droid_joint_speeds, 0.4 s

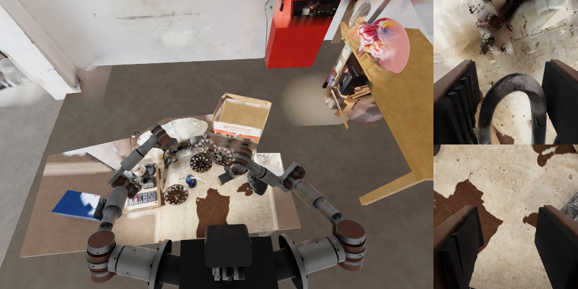R joints -38 95 51 -97 29 124 40, 378 -42 213, 21 10 -97, 43 -90 0, 34. L joints -138 -72 133 -83 -40 103 -40, 595 312 157, 11 0 -99, -18 -98 -3, 38. Camera -33 14 1336, 48 0 -88, -4 -100 -2

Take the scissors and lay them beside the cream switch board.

[0.07, -0.05, -0.08, 0.03, 0.12, -0.05, 0.10, 0.54, 0.19, 0.02, -0.07, 0.04, 0.12, -0.13, 0.17, 1.00]
